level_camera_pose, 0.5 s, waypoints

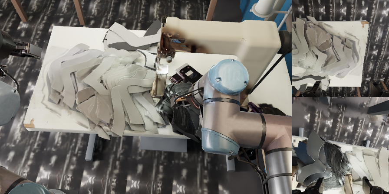R 138 729 393, -11 95 30, -99 -8 -12, 73. L -357 591 481, 5 89 45, -100 2 8, 87. Camera 1013, 0 87 50, 100 0 0
R535682348489595530401492488073 L411648370505589545400502508087

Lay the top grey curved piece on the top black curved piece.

R503713356482597518403486480063
